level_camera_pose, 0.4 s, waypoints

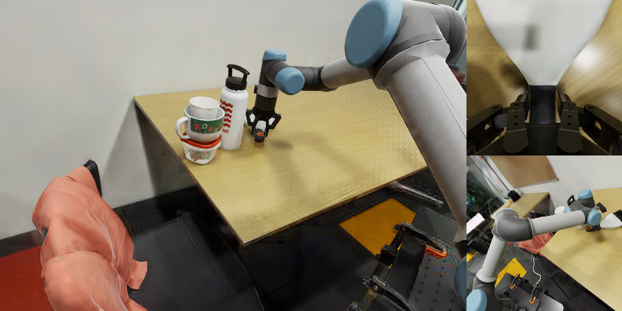R 167 505 968, 0 100 0, 100 0 -7, 34. Camera 530, 7 54 84, 99 -13 0
R542626492500600500600500493034

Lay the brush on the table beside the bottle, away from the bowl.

R542627492500600500600500493053
